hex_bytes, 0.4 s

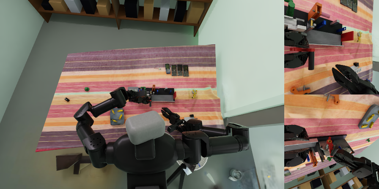R 158 1170 226, -61 44 66, 14 -76 64, 20. L 41 1161 300, 67 74 -2, -2 -1 -100, 8. Camera 1286, -1 96 30, 100 2 0

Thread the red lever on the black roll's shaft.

800800800800800800C8081D7C8801800800800FFF
